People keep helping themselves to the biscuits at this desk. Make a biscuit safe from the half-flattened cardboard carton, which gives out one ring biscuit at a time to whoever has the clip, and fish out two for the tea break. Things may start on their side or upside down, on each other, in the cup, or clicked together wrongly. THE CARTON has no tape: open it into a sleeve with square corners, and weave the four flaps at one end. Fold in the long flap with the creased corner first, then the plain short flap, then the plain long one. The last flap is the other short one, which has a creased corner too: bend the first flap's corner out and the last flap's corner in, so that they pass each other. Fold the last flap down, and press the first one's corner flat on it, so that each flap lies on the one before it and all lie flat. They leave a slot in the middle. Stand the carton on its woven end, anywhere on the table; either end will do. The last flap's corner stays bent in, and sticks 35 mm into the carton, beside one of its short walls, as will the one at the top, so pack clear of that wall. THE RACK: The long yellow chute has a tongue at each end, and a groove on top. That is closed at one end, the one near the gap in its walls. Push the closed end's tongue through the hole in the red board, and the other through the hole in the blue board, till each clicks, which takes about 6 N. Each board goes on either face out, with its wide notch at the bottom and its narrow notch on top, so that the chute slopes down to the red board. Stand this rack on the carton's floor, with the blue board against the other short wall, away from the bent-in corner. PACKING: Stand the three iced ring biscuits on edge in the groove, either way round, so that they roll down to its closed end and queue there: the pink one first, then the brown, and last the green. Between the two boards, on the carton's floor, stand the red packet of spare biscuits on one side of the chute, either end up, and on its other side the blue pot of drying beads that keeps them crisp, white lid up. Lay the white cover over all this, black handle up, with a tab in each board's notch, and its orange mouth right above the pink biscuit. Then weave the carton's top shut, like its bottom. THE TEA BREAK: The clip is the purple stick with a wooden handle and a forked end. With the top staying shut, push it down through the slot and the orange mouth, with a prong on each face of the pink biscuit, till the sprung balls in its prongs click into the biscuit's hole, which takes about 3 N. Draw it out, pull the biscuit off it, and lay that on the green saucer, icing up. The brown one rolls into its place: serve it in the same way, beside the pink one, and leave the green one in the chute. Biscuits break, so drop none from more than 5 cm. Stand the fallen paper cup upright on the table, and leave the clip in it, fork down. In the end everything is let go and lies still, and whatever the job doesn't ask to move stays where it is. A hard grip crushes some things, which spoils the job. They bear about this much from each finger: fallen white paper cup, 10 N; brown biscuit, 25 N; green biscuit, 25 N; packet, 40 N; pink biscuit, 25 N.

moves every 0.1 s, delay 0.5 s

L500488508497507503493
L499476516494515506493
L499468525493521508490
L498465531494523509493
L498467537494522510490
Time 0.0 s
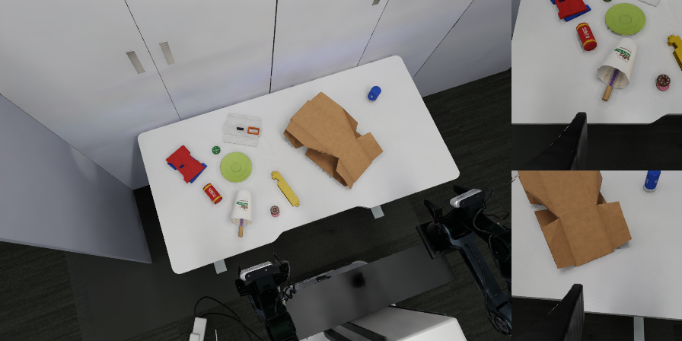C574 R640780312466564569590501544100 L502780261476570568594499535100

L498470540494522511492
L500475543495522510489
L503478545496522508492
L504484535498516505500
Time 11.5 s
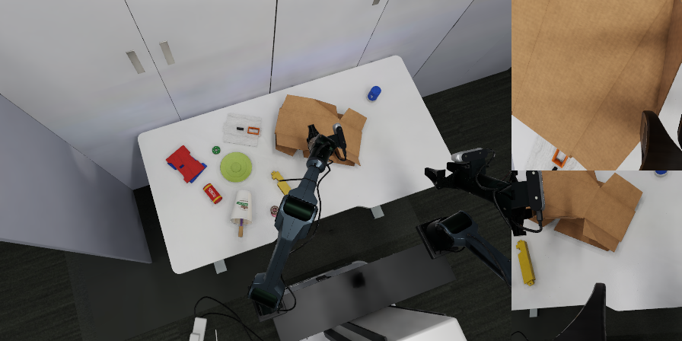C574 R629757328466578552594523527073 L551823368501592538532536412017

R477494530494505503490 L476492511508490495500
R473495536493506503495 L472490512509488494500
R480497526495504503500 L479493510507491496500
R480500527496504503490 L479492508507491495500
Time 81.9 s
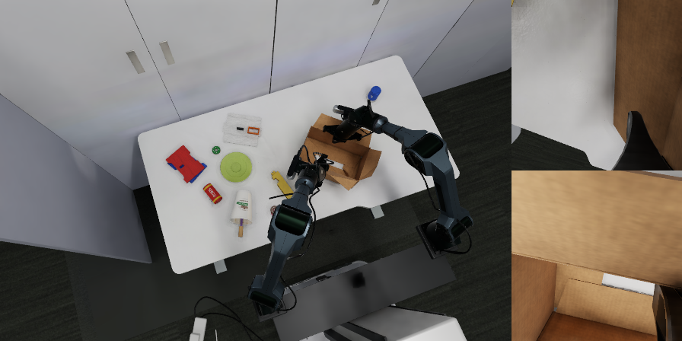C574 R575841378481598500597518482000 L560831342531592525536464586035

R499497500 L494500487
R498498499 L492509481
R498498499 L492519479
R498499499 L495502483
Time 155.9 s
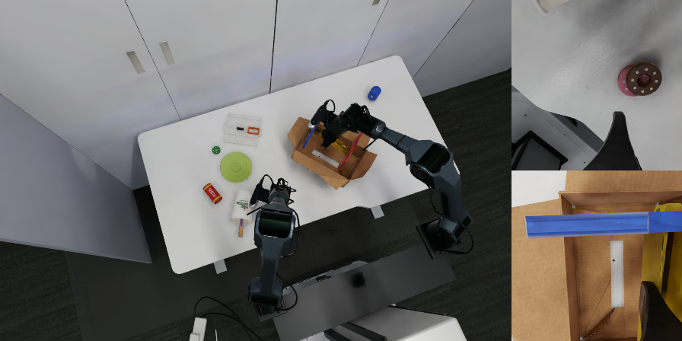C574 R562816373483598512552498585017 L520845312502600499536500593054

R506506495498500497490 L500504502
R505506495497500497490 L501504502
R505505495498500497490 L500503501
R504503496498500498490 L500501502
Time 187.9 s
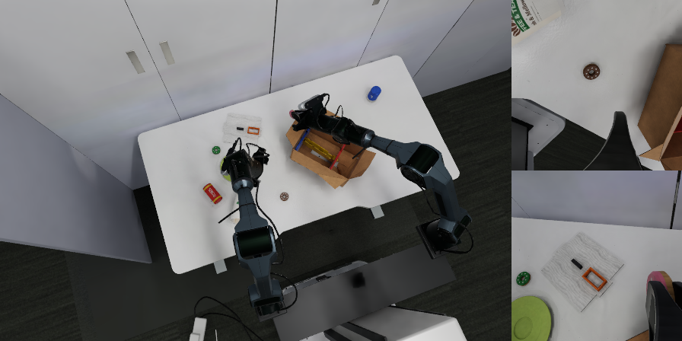C574 R534809391441563551577524559009 L506806335530594514536475590053

R517516494492495486500 L518543493492502502500
R513514495493497490500 L513533493494502502500
R513513493493496490500 L513533491494502503500
R514513491492495489500 L515536489494502503500
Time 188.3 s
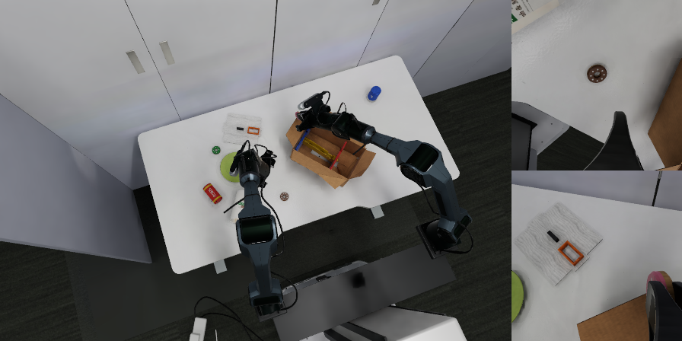C574 R539813391451574546578513562009 L512818337529595508537481591053

R516514489490493487500 L518543487492503503500
R513512491492495490500 L513532488494503502500
R512514490492494491500 L512532487494503503500
R513517488491493491500 L513534486494502503500
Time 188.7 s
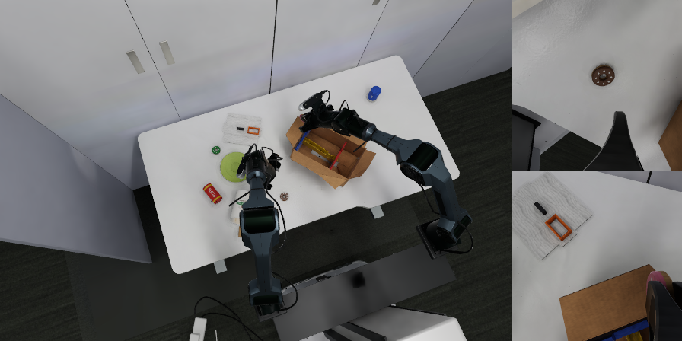C574 R544815390458582539575507566009 L517828336529596502538486592053

R514519485489492490500 L517541482493503503500
R511516488491495492500 L512531484494503503500
R513522484489492492500 L505519488496502502500
R515529480487489490500 L500509492497501502500
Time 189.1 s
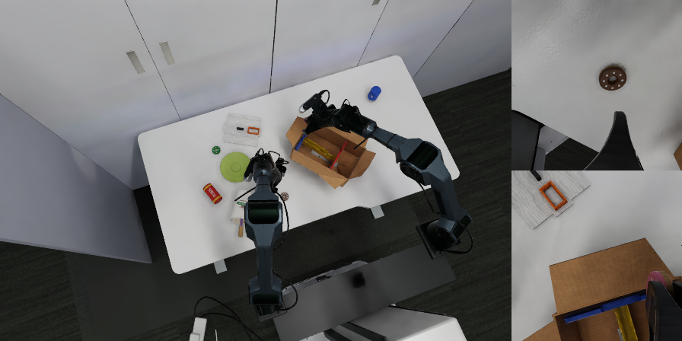C574 R547817388464587532571503571009 L522837334527596497539492592053

R512525483489491492500 L499506493498501501500
R512526482488491493500 L499506492498502501500
R510525483489492494500 L499506492498502501500
R510524483489491495500 L499505493498502501500
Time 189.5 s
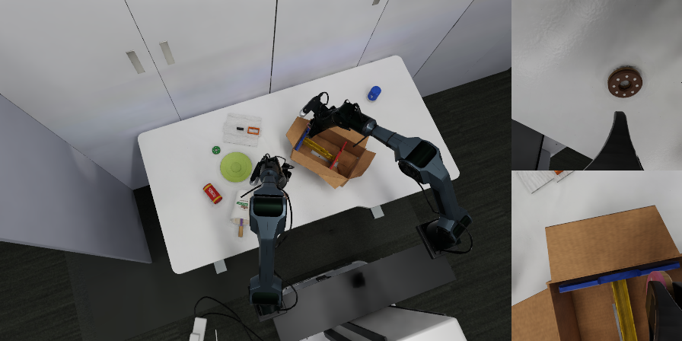C574 R550820384469592523565503576009 L527847332526596493540496592053

R509521485490494495500 L500503496
R506519490493496497500 L500502498
R504517493495499498500
R503515495496500499500
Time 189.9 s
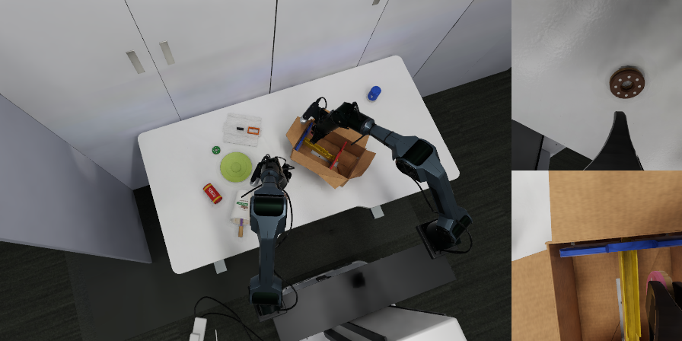C574 R554828379475597509555506584009 L527848331525596492540497592053

R502515496496501499500
R502516496497501499500
R502516496497501499500
R502515497
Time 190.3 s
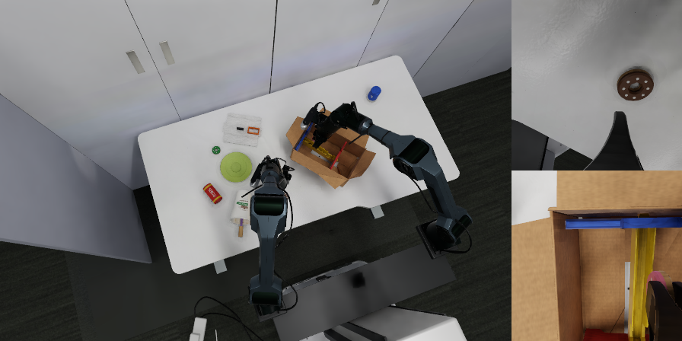C574 R556833376478598502549509587009 L526848330524597491541499591053

R502514496497501499500
R502511496497501499500
R502509496497501500500
R502508496497501500500
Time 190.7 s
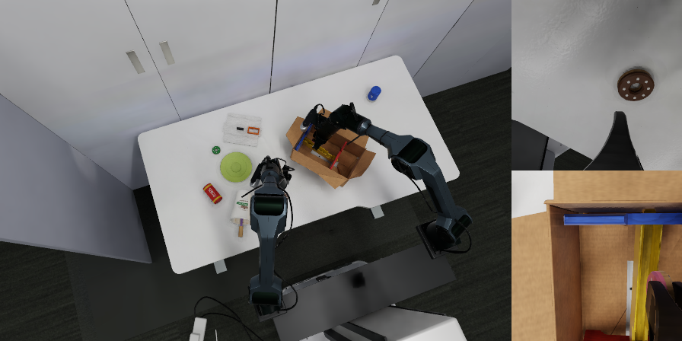C574 R556836376479598501549510587009 L526849330524597491541499591053

R502507496497501500500
R503506496497501499500
R503506497
R502505497
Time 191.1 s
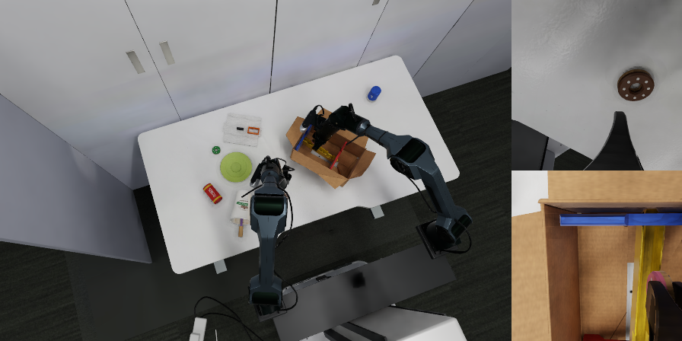C574 R556837376479598501549510587009 L526849330524597491541499591053

R502503497
R501500498
hold
hold
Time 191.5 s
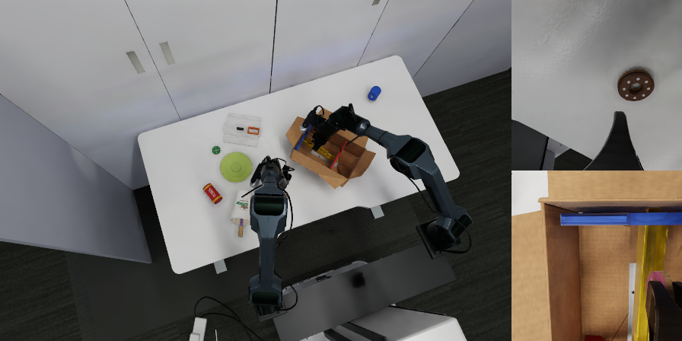C574 R556838376479598500549511587009 L526849330524597491541499591053

hold
hold
hold
hold
R495503502
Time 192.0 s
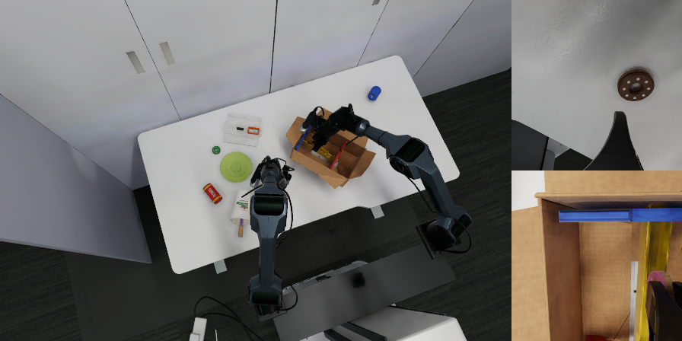C574 R557839375479598499549511586009 L526849330524597491541499591053

R490507504501499500500
R491510504
R495511502
R500508502
R502505504
R502504505
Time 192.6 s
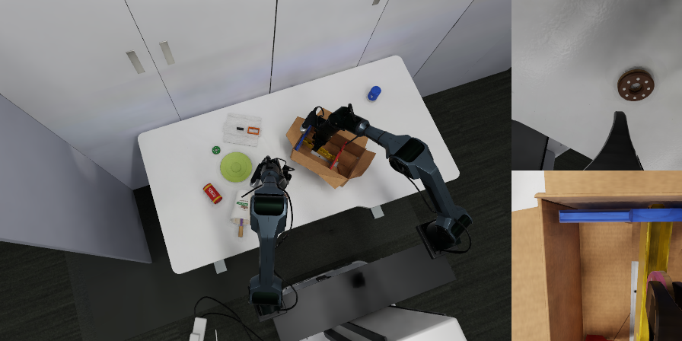C574 R556840376479598499549511586009 L526849330524597491541499591053

R503504506
R502503505
R501501504
R499503502503500498500
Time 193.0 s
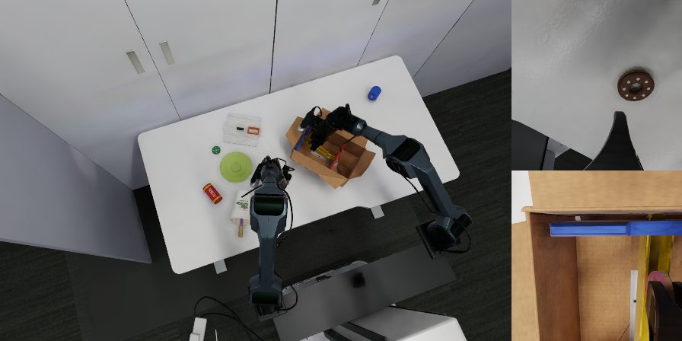C574 R555842377479598499549512586009 L526849330524597491541499591053

R498504500506501497500
R496505498507501496500
R496507498509500496500
R494505499510500496500
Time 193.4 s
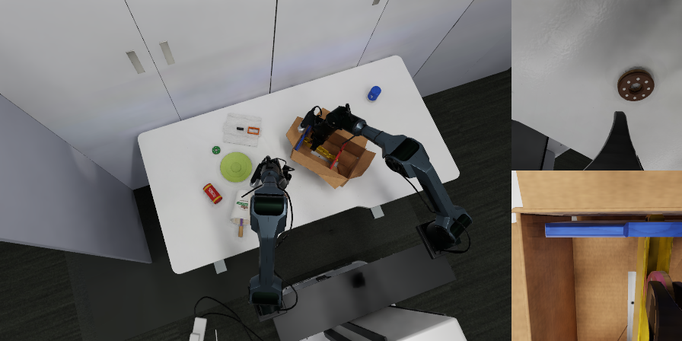C574 R556843377479598499549512586009 L526849330524597491541499591053

R494503500508500497500
R494499501505500499500
R495499502504499500500
R495499502503499501500
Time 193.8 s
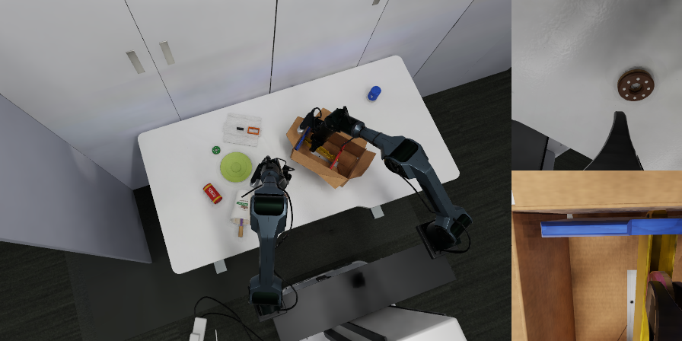C574 R556845377483598502551507586009 L526849330524597491541499591053

R495499501503498501500
R495499502503498501500
R495499501502499501500
R496499501
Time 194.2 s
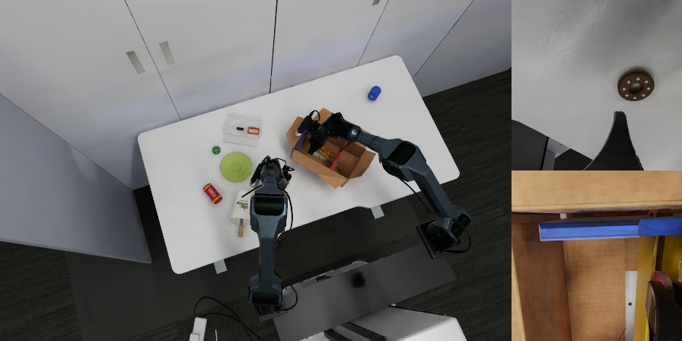C574 R556846376487599507552500585009 L526849330524597491541499591053

R498499501
hold
hold
hold
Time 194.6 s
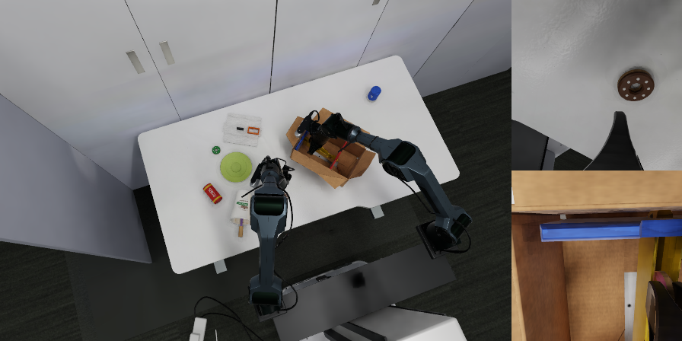C574 R556846377487599509552499586009 L526849330524597491541499591053

R499499500500500500513
R499500500500500500513
R500500500500500500508
hold
R502500500
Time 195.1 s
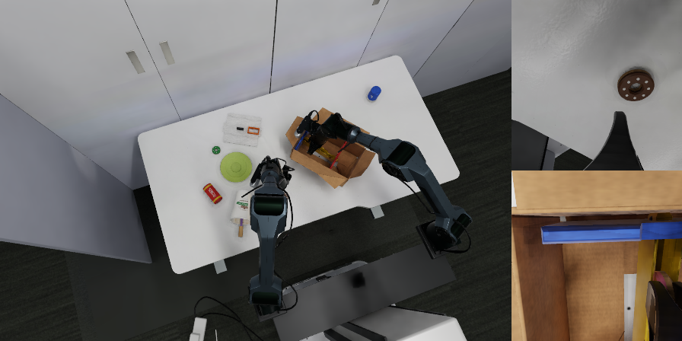C574 R555846377486599509551499586009 L526849330524597491541499591053

hold
R502500500
hold
hold
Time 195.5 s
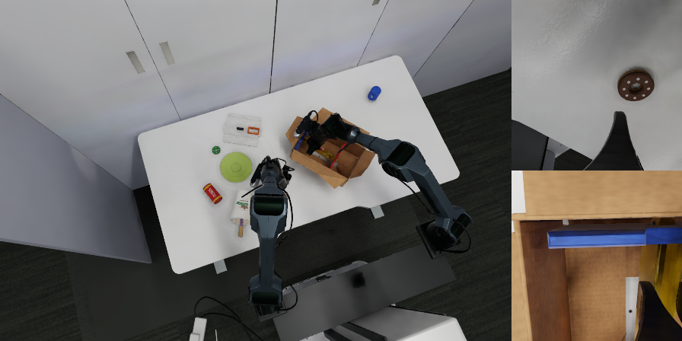C574 R554846377486598510551499586020 L526849330524597491541499591053

hold
hold
hold
R503487498 L502512497
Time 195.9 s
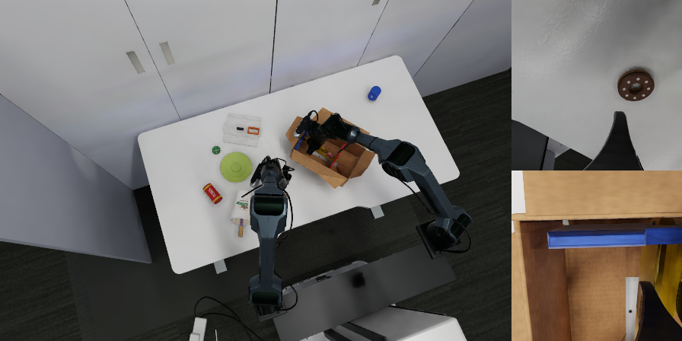C574 R554846377486598510551499586020 L526849330524597491541499591053

R505477497 L503522494
R506472496 L503526493
R504480497 L504523494
R503491497 L505518497
R502498498 L505511499
R503500498 L505509499
R502500498 L504509499
R502500498 L504509499
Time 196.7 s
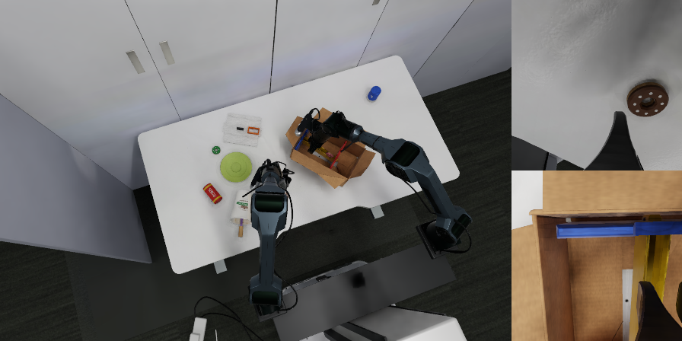C574 R555839376485598510551499586020 L526855328523597490542499591053

L504506500
L504505500
L504506500
L504507500
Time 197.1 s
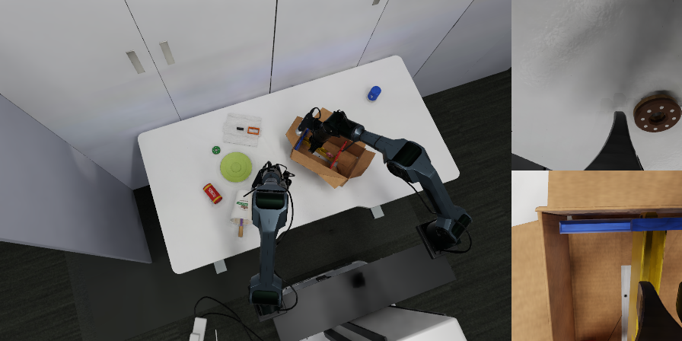C574 R555838376486598510551499586020 L527860327523597490542499591053

L504507500
L503505501
L503504501
L503504501500499500495
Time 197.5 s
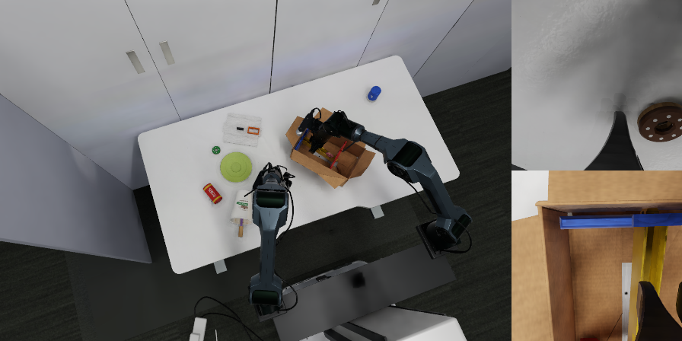C574 R556838376486599510551499586020 L528862327523597490542499591053

L503504501500499500495
L503504501500499500492
L503504501500499500492
L503504501500499500492
L503504502500499500492
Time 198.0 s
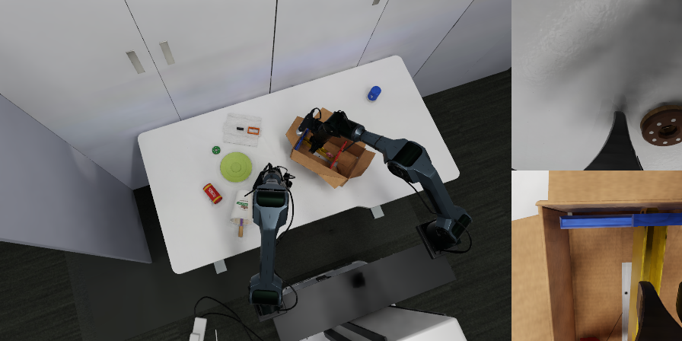C574 R556838376486599510551499586020 L528863327523597490542499591052

L502504502500500500492
L502504501500500500492
L501504500500500500492
L501504500500500500492
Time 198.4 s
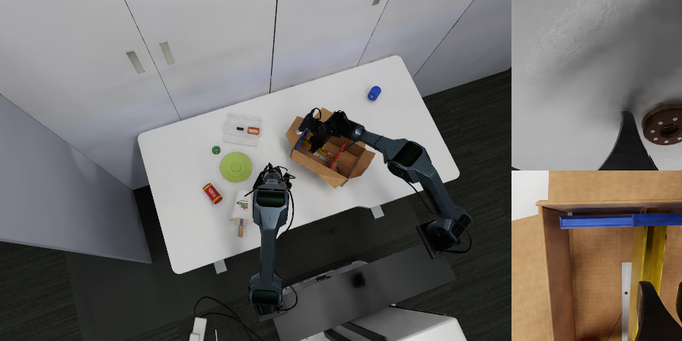C574 R556838376486599510551499586020 L528863327524597490542500591043

L500504500500500500495
L500504500500500500495
L500504500501499500506
L500504500
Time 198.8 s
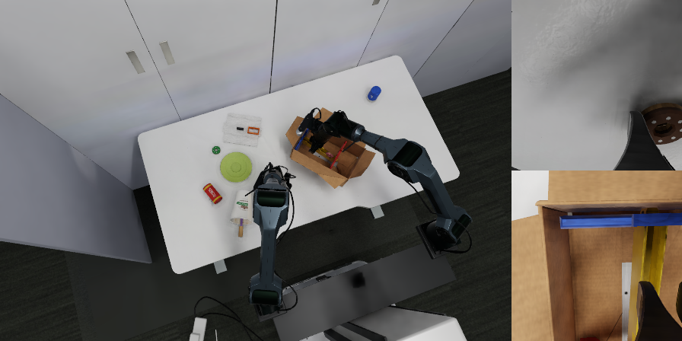C574 R556838376486599510551499586020 L529863327524597489542500591034

L500504500
L500504500
L500504500
L500504500
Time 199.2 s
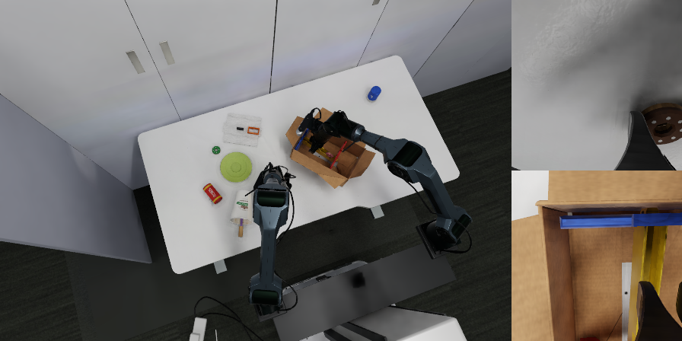C574 R556838376486599510551499586020 L529863327524597489542500591033

L500504500
L500504500
L500504500
L500504500
L500504500
L500504500
L500504500
R502485501501501501500 L500504500
R504470502502502502500 L500504500
R503470502502502502500 L500504500
R499481514507506505500 L500504500
R496494524510511508500 L500504500
R492500531513513512500 L500504500
R488498534515513515500 L500504500
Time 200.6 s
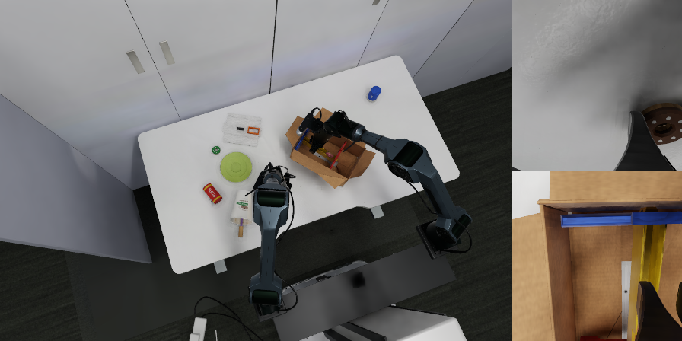C574 R556836375485598510551499586020 L529863327524597489542500591033

R485493534515512518500 L500504500
R483489532514511519500 L500504500
R482486528513510520500 L500489499
R482484525513509521500 L501474499501500499500
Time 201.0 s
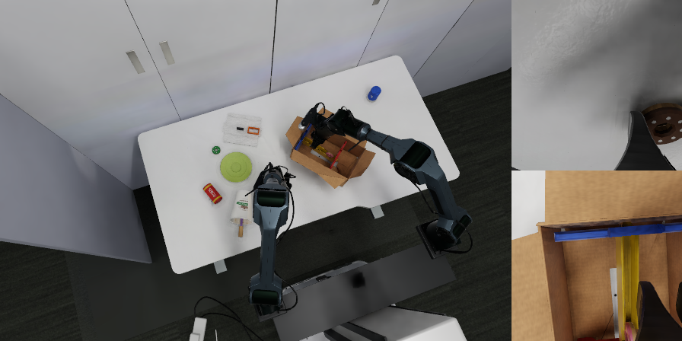C574 R555830380480596521559495581020 L529863327524597490542500591033

R487487517509506516500 L501475498
R486485514508504517500 L499469499505498495500
R484482514508503519500 L498466496508497492500
R481478512508503523500 L492463496513495491500
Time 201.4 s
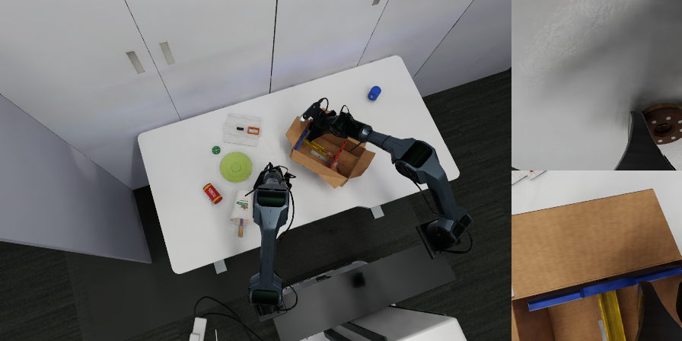C574 R551829389469588536568495573020 L529863327524597490542499591033

R479476509507502525500 L486462501518493492500
R479474505506501525500 L483460512519492494500
R479473501504500526500 L483459520518492496500
R482474497502498524500 L487459528515493496500
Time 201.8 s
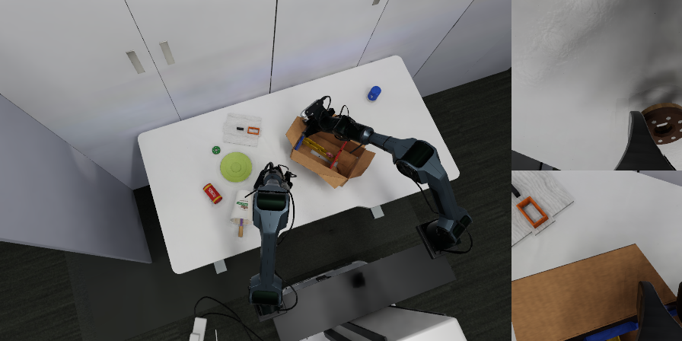C574 R547826393457577546574501568020 L529857327526596493541495591033

R485475495501497522500 L492459531512495495500
R487478494501497519500 L495461530510497495500
R489479492500496518500 L496458530509498495500
R489479491500495518500 L496456529509498494500
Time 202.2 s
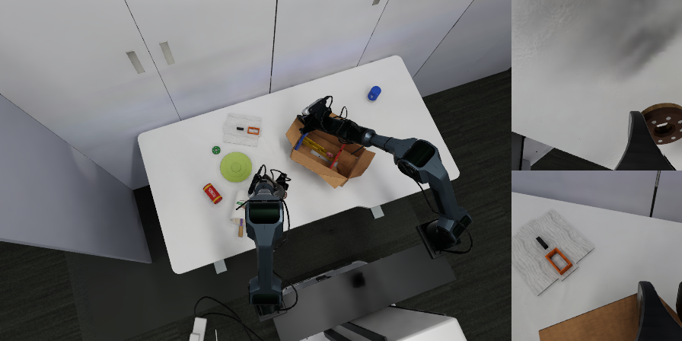C574 R540821395441561552574515566020 L525847327533594512534477591033

R490479490499495518500 L496456528509498495500
R491478488498495517500 L495454526509498495500
R492478486498494517500 L494453524508498496500
R492479485498494517500 L493452522508499496500
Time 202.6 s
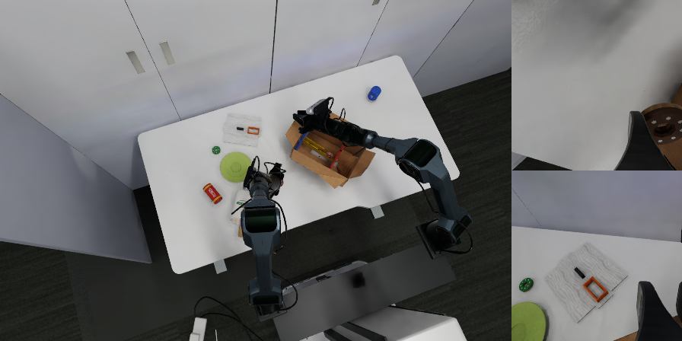C574 R536815393428547551567531567020 L522837337534590526528464589033

R493479484497493516500 L492452520508499496500
R494479483496493516500 L492451519508500497500
R495479483496493516500 L492450518508499497500
R497479483496493516500 L491449516508499497500
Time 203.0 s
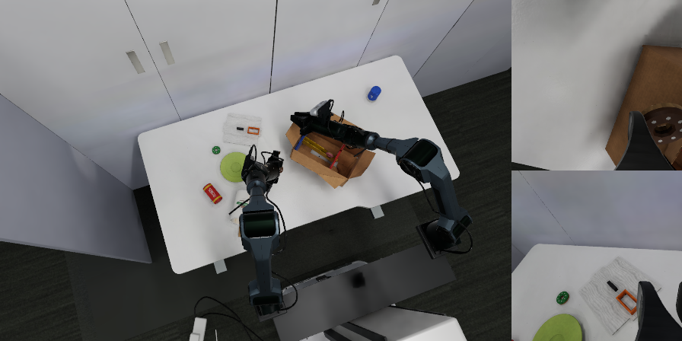C574 R533810389418534546557544569020 L521826346537586536523454586033

R498479482495492515500 L491448514509499497500
R499480481495492515500 L490448512509500498500
R500479480495491515500 L490447511509500499500
R501479479494491515500 L490446510508500499500
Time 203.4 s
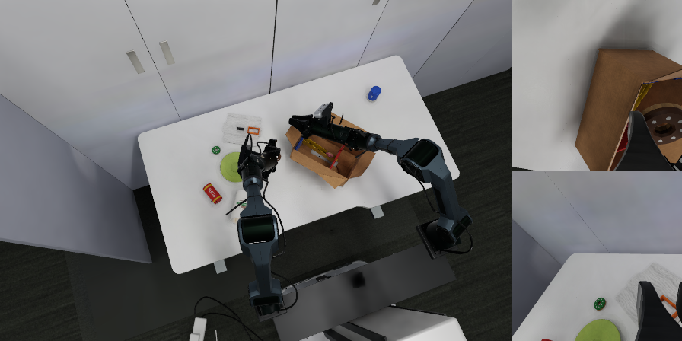C574 R530804383410521538543557570020 L518812355538581545520446582033

R501480480494491514500 L491449508508499499500
R501485487496494510500 L497462512507500499500
R501490494499497506500 L503474518506500499500
R501494499500499503500 L507490518504501499500
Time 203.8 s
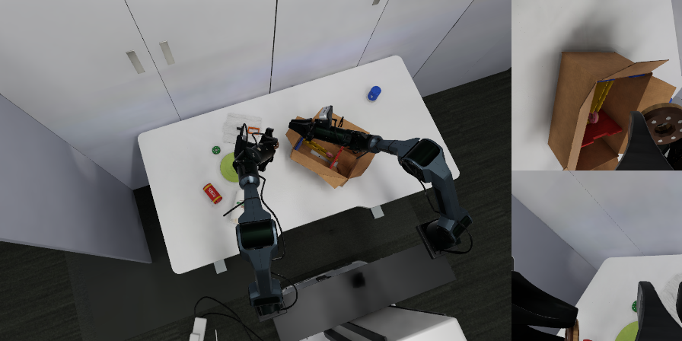C574 R529799376405509529528567568020 L515798361539576553517438576033

R501495500 L510501514
R501495500 L509506510
R501496501 L507503509
R501496501 L505498508
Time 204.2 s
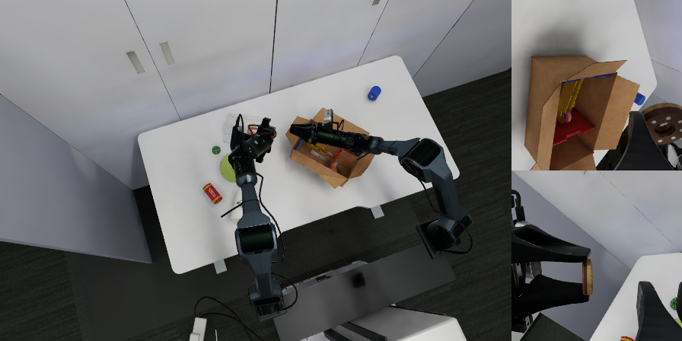C574 R529795371403501522516574566020 L513787366538571559515432572033

R501497501 L504495507
L504494507
L504495506
L504495506
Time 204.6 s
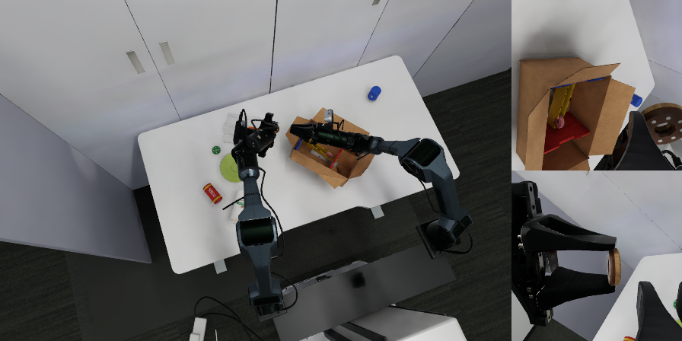C574 R529794371402500522515574566020 L516791370539571558516433572033

L504495506
L502492504
L501490502
L500488501
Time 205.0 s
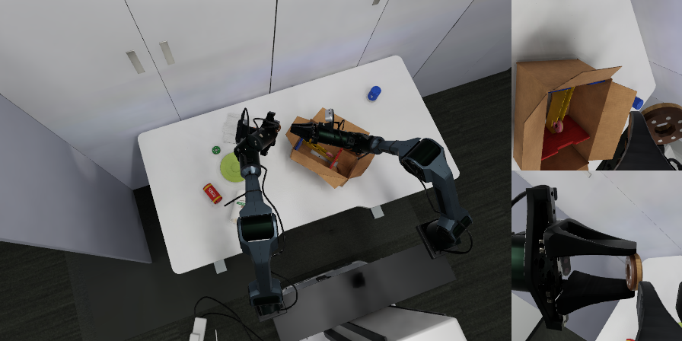C574 R530794371402499522514574566020 L518794372539571558516433572033

L500488501
L500489501
L500488501
L500489501
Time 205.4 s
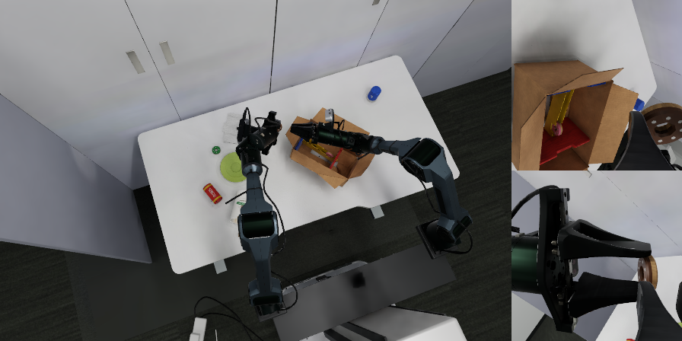C574 R530794371402499522514574566020 L519796373539571558515433572033

L500491500
L500493499
L500496499
hold
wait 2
